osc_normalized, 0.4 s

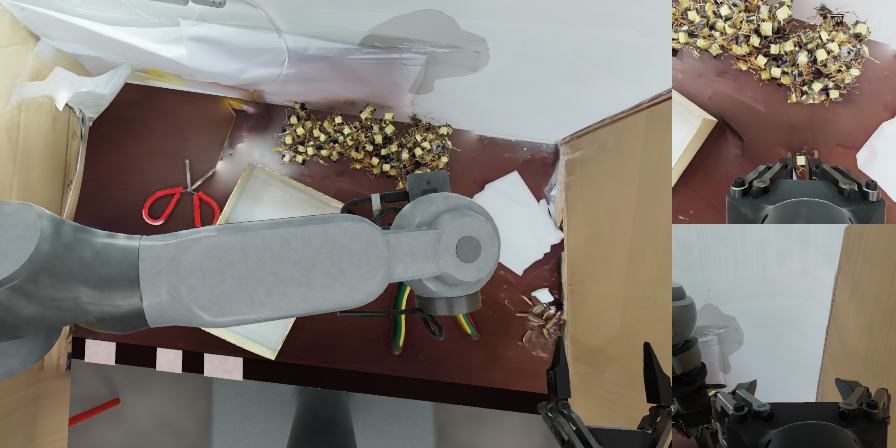R 233 -294 241, 98 -8 -18, -8 -100 -1, 89. L 377 -142 30, 20 -7 -98, 11 -99 10, 15. Camera 300 -12 717, 12 -2 -99, -1 -100 2

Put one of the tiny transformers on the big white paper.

[0.000, 0.000, 0.000, 0.000, 0.000, 0.000, -1.00, 0.005, -0.009, -0.053, -0.001, -0.001, -0.003, 0.66]
